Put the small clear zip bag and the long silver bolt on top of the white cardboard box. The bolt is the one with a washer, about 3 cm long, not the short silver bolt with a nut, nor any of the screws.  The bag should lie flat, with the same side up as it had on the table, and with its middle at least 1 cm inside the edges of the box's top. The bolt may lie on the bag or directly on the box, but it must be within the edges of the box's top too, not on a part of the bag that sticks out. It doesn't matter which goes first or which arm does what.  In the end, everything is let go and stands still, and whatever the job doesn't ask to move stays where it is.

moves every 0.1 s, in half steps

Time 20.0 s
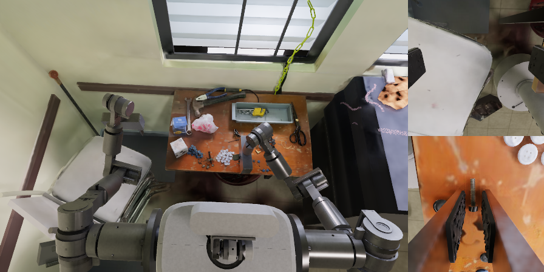C567 R551812344499600499499501600012e605763300 L413779373500600501600500498094e406754318

R499500499500500500495
R500500500500500500495
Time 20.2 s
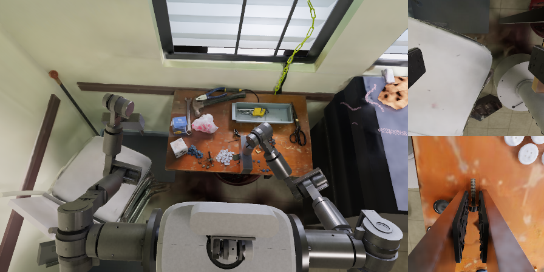C567 R551812344499600499499501600008e605763300 L413779373500600501600500498094e406754318

R500500500500500500495
R500500500500500500495
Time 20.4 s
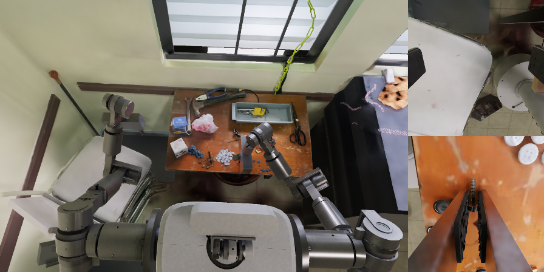C567 R551812344499600499499501600007e605763300 L413779373500600501600500498094e406754318

R500500500500500500495
R500500500500500500495
R500492500500500500507
R500486500
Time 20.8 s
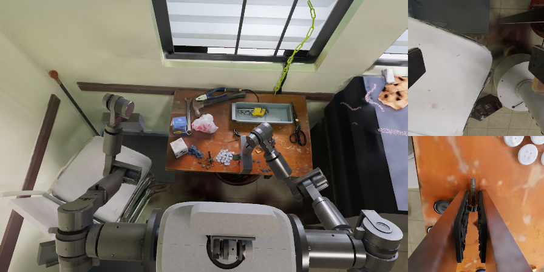C567 R551812344500600499499501600007e605763300 L413779373500600501600500498094e406754318

R499480501
R499474501
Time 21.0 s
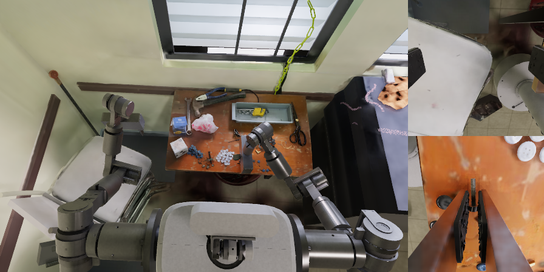C567 R551810344500600499499501600007e605763301 L413779373500600501600500498094e406754318

R499472501
R499472501
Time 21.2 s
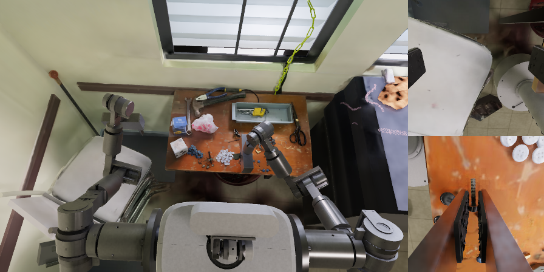C567 R551808344500600499499501600007e605762302 L413779373500600501600500498094e406754318

R499484501
R499496501
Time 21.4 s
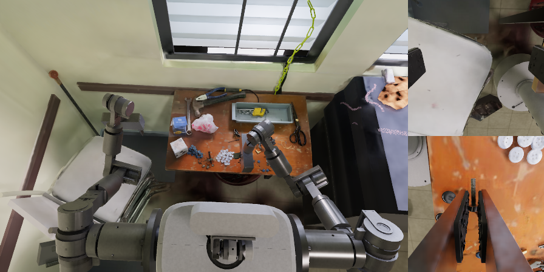C567 R551806344500600500499500600007e605762303 L413779373500600501600500498094e406754318

hold
hold
R495498503e497498503
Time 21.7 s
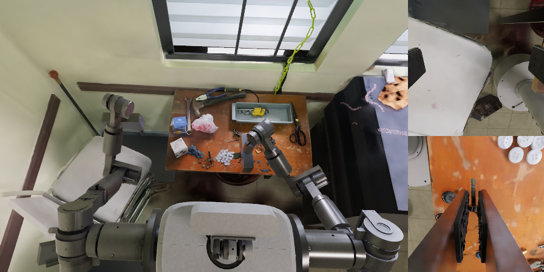C567 R551806344500600500499500600007e604761303 L413779373500600501600500498094e406754318

R482496508501506501500e492494506
R467494513504512504500e484492509
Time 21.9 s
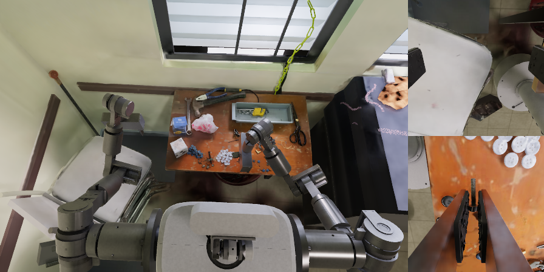C567 R549805345499600500503500600007e603761304 L413779373500600501600500498094e406754318

R449490519505516507500e478488513
R435488522505520510500e471482517
